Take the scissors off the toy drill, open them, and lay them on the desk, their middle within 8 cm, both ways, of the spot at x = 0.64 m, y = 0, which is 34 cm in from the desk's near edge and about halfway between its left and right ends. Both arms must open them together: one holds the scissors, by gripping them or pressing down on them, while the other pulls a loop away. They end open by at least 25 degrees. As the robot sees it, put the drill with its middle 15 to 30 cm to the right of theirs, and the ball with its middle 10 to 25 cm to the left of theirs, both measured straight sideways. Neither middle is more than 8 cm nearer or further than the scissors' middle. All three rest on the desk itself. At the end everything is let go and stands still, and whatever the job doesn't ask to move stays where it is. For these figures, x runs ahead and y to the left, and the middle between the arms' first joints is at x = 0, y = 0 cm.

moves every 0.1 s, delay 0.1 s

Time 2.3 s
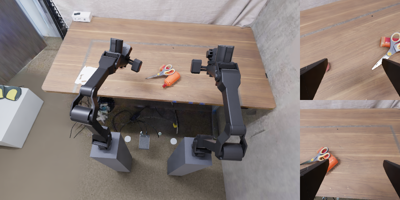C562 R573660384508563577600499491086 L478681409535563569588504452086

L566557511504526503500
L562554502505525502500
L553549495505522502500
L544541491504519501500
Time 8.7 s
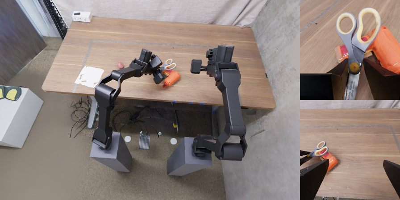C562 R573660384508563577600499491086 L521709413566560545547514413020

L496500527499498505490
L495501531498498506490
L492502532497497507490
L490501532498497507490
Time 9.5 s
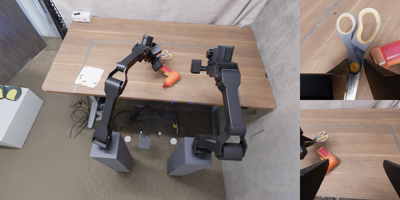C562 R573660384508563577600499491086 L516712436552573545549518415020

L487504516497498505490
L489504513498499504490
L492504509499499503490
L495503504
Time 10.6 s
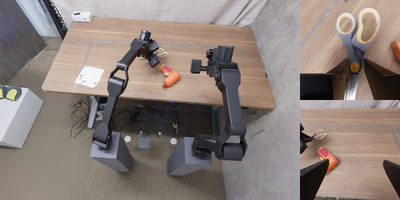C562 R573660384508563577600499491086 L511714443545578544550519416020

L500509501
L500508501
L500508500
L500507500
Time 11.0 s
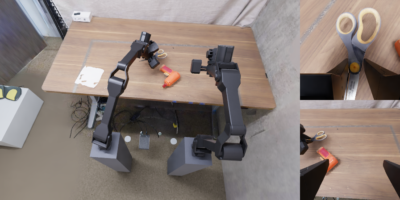C562 R573660384508563577600499491086 L511717443545578544550519416020

L500506500
L500504501
L500505500
L500505500
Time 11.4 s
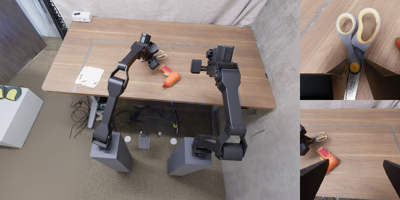C562 R573660384508563577600499491086 L511720443545578544550519416020

L500505500
L500505500
L500505500
L500505500
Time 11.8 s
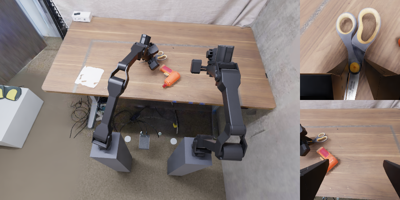C562 R573660384508563577600499491086 L511721443545578544550519416020

L500505500
L500505500
L500505500
L500505500
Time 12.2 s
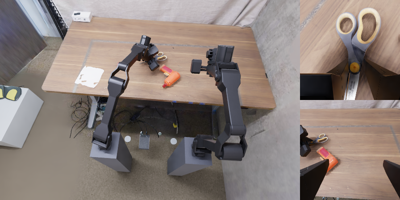C562 R573660384508563577600499491086 L511723444545578544550519416020

L500503500
hold
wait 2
L500500500500500501521
L500501499499500501521
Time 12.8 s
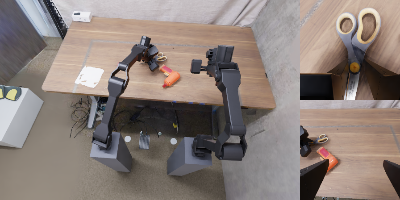C562 R573660384508563577600499491086 L511724443545578544550519416020

L500500500500500500519
hold
hold
hold
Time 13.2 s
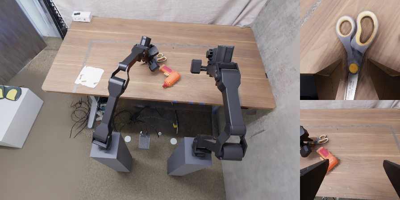C562 R573660384508563577600499491086 L511724443545578544550519415038

hold
hold
L492487492
L485474483
L489480488
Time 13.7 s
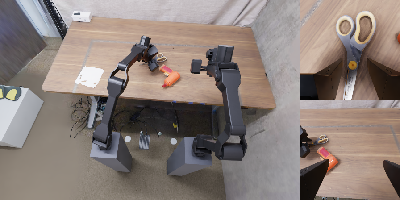C562 R573660384508563577600499491086 L510723442544578543550518415038

L497493496
hold
hold
hold
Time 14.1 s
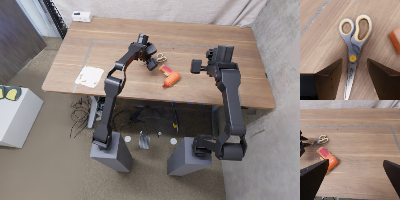C562 R573660384508563577600499491086 L507717439545578544550519415038

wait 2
R499502501499500501500
R496506504498502503500
R491512508496504506500
R485518512494505509500
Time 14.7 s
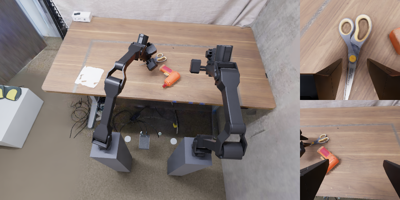C562 R572662385507565576599502489086 L507717439545578544550519415038

R482523515492507511500
R478528516491509512500
R474532516489511512500
R471536515489512512500
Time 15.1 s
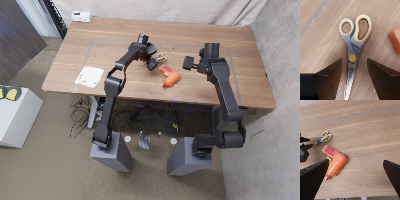C562 R564672391505574568596515477086 L507717439545578544550519415038

R469538513489514511500
R467540511488514510500
R466541508489514509500
R468540505490515508500
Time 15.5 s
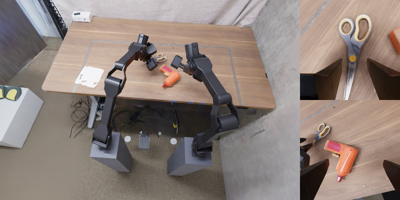C562 R551688396505584554587523457086 L507717439545578544550519415038

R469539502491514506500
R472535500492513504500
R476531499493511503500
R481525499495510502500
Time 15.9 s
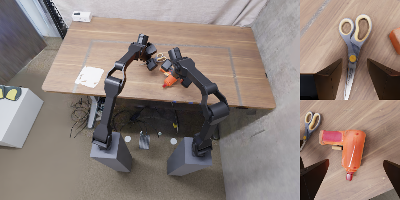C562 R540704396508590543575522438086 L507717439545578544550519415038

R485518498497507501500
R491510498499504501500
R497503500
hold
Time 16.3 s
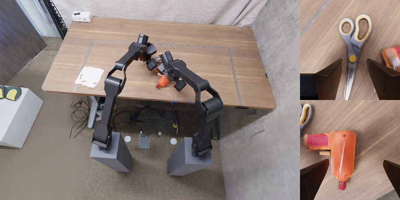C562 R534710396511592539570521431086 L507717439545578544550519415038

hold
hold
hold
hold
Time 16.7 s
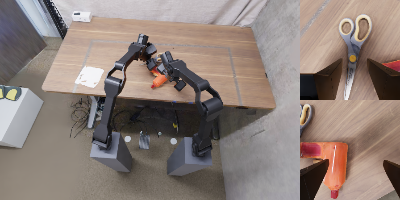C562 R535710396511592539570521431086 L507717439545578544550519415038

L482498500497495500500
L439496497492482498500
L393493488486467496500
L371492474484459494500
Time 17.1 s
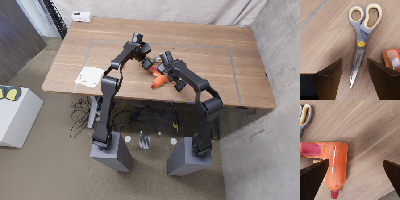C562 R535710396511592539569521431086 L492716439539581544563512423038

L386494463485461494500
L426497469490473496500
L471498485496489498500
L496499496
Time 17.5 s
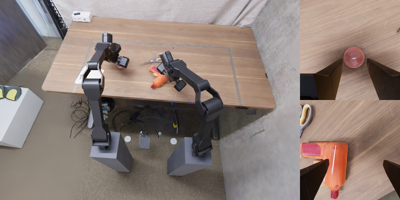C562 R535710396511592539569521431086 L455713431522587544591498458038

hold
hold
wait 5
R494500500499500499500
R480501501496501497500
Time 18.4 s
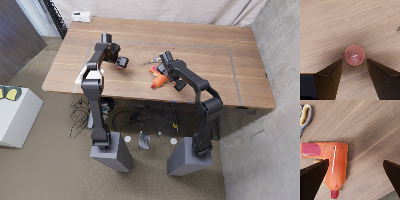C562 R534710396511592539569521431086 L454713430522587544591498459038

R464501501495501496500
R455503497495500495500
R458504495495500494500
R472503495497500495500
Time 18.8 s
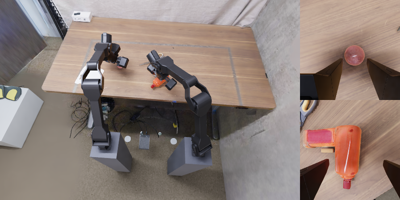C562 R520712396516593533570512430086 L454713430522587544591498459038

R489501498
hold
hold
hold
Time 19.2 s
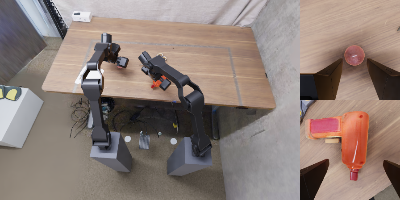C562 R515712396519593531570509429086 L454713430522587544591498459038

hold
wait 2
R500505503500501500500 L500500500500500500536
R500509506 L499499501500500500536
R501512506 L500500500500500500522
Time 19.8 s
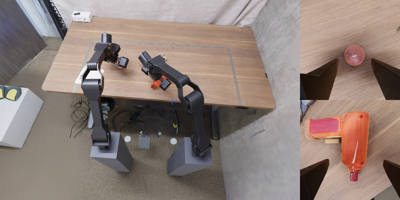C562 R515713396520593531570509429086 L454713430522587544591498459052

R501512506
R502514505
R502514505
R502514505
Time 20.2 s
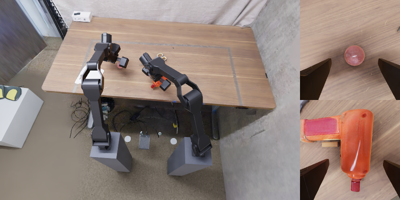C562 R516719398520593531570509429086 L454713430522587544591498459075

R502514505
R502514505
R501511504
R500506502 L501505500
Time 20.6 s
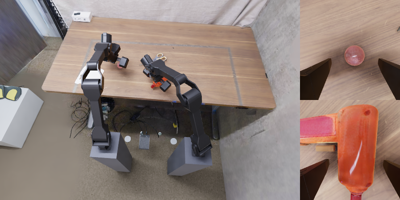C562 R517724400520593531570509429086 L454713430522587544591498459075

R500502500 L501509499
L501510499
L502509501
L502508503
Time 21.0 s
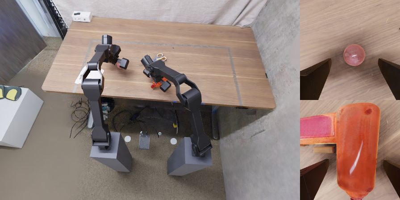C562 R517725401520593531570508429086 L454715430522587544591498459075

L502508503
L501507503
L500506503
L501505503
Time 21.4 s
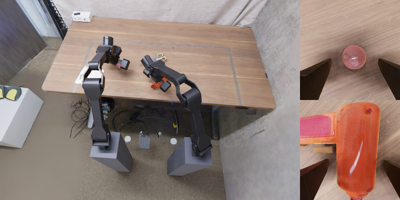C562 R517725401520593530570508429086 L455718431522587544591498458075

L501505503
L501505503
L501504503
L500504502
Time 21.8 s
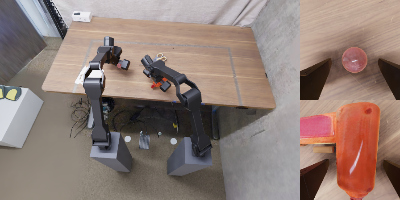C562 R517725401520593530570508429086 L455720432522587544591498458075

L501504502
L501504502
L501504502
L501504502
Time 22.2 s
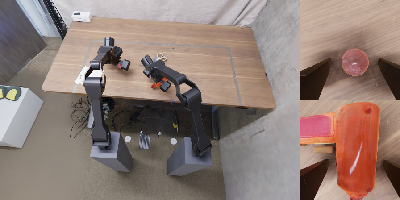C562 R517725401520593530570508429086 L456722433522587544591498458075

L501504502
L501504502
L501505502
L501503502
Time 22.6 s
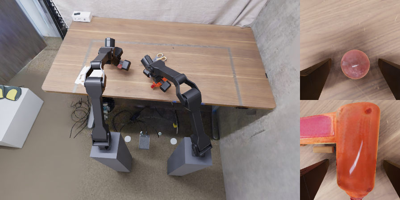C562 R517725401520593530570508429086 L456723434522587544591498458075

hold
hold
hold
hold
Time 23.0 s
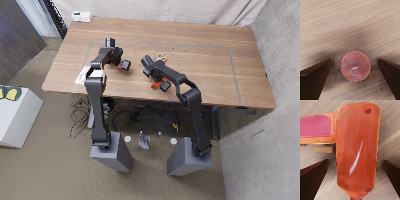C562 R517725401520593530570508429086 L456724434522587544591498458075

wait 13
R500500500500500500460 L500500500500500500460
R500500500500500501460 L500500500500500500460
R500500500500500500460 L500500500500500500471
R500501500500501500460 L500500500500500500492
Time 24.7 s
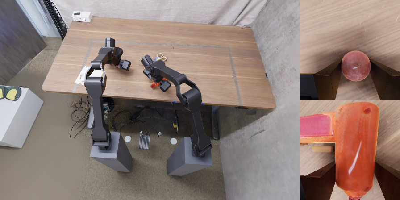C562 R517725401520593530570509429051 L456724434522587544591498459038

R500500500500500500460
R501500500500500500460
R500500500500500500460
R500501500500500500460
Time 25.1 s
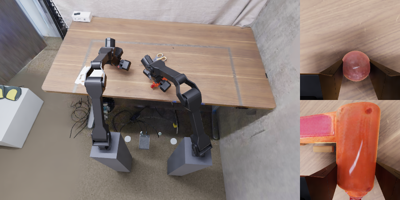C562 R517725401519593531570509429045 L456724434522587544591498459033

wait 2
R500490500 L500490500
R500480499 L500480499
R500474500 L500473499
R500473499 L500473500
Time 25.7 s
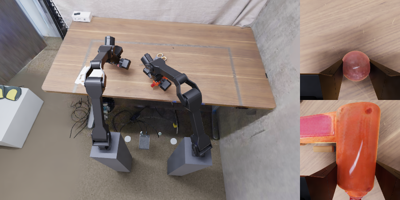C562 R517722400520593530570508429045 L456721434522587543591498459033

R500484500 L500484500
R500495500 L500494500
hold
hold
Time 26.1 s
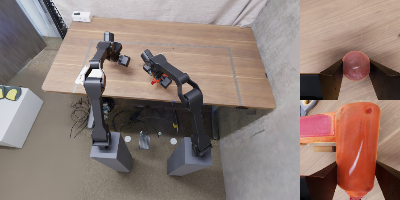C562 R517715401520593530570509429045 L456714434522587544591498459033

hold
R505500506
R521501520500503500490
R542501538500505500490
R563501551500506500490
R578502554500507500490
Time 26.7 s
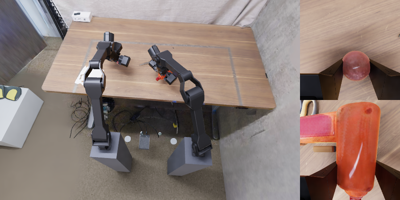C562 R529716410521593529566509425045 L456714434522587544591498459033

R586503549501507500490
R585504539501506499490
R572503527501505499490
R545501516
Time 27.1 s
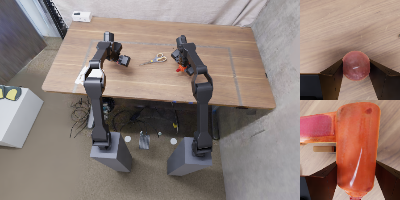C562 R560718426523593527559509420045 L456714434522587544591498459033

R517500506
R502500502
R498500500
hold
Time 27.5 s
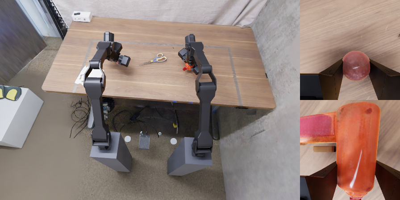C562 R571719429524593527558509419045 L456714434522587544591498459033

hold
hold
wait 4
L510502518504500499500
L530506550511500496500
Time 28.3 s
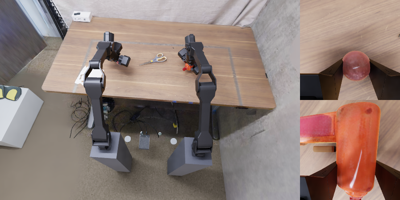C562 R571719429524593527558509419045 L457714435522587545591498459033

L538507556513500494500
L522504531508500496500
L505501508
L498501500
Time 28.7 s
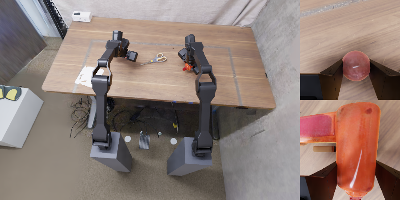C562 R571719429524593527558509419045 L468717450527579555591498459033

hold
hold
hold
hold
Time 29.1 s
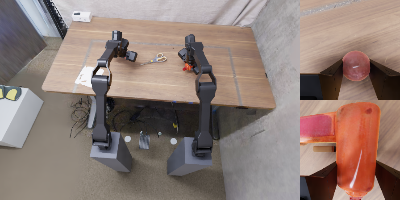C562 R571719429524593527558509419045 L467717450527579555591498459033

R500502500 L500502500
R500504500 L500504501
R500505500 L500505500
R500506500 L500505500
R500506500 L500506500
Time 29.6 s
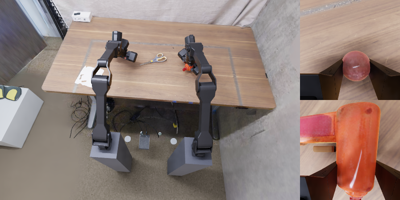C562 R571720429524593527558509419045 L467718450527579555591498459033

R500505501 L500506500
R500505500 L500506499
R500506500 L500505500
R500506500 L500505500
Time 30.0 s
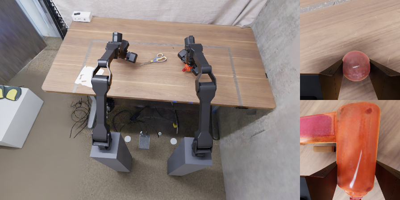C562 R571722429524593527558509419045 L467720450527579555591498459033

R500505500 L500506500
R500507499 L500506500
R500506500 L500505500
R500505500 L500505499
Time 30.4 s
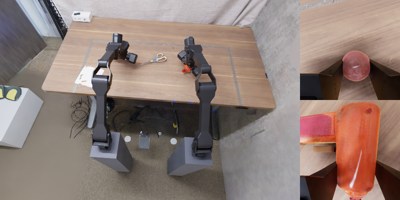C562 R571723429524593527558509419045 L467722450527579555591498459033

R500503500 L500503499
R500502500
hold
hold
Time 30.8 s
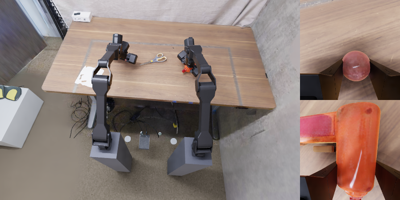C562 R571724429524593527558509419045 L467723450527579555591498459033

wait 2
R500501499500500500540 L500501500500500500540
R500501500500500500540 L500501500500500500540
R500500500500500500538 L500501500500500501540
R500499500500500500517 L500500500500500500518
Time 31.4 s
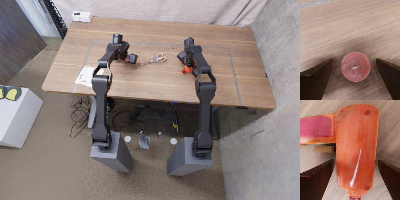C562 R571724429524593527558509419078 L467723450527579555591498459075

hold
hold
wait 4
R497487495 L497488491
R494472490 L493477483
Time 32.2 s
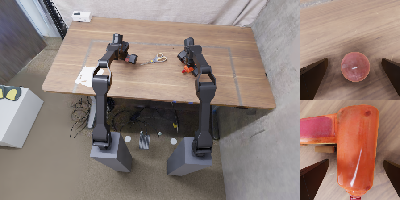C562 R571724429524593527558509419086 L467722449526579555591498459086

R492465488 L491470479
R493464488 L491470479
R496480492 L496483487
R499493498 L499494495
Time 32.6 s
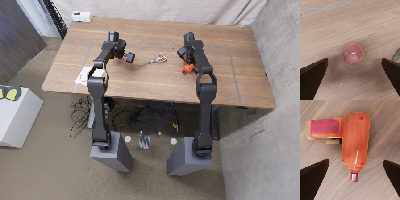C562 R568712425524593527558509419086 L464712443526579555591498459086

hold
hold
hold
hold
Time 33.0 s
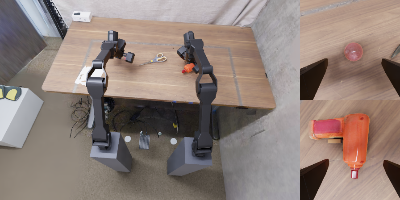C562 R567710425524593527558509419086 L464711442527579555591498459086

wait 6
L508501505501503500500
L528503515507508499500
L555506525513515497500
L574507528517520495500
L579506524518521495500
